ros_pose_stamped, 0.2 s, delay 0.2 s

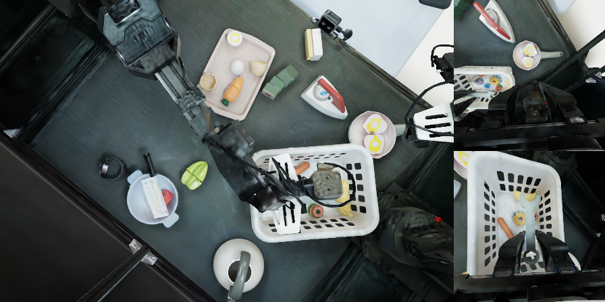R 98 202 111, -23 56 -80, 73 64 24, 20. L -135 289 190, 1 1 -100, -72 69 0, 41. Camera 159 42 757, -7 -5 -100, -62 78 0
right_pose: {position: {x: 0.0980, y: 0.2017, z: 0.1107}, orientation: {x: -0.357, y: -0.878, z: -0.226, w: 0.224}}
right_gripper: {position: 0.0196}
left_pose: {position: {x: -0.1346, y: 0.2893, z: 0.1902}, orientation: {x: -0.391, y: 0.920, z: 0.003, w: 0.006}}
left_gripper: {position: 0.0412}

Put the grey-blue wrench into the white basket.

right_pose: {position: {x: 0.0954, y: 0.2060, z: 0.0916}, orientation: {x: -0.360, y: -0.881, z: -0.215, w: 0.218}}
right_gripper: {position: 0.0000}
left_pose: {position: {x: -0.1345, y: 0.2892, z: 0.1903}, orientation: {x: -0.391, y: 0.920, z: 0.002, w: 0.006}}
left_gripper: {position: 0.0410}
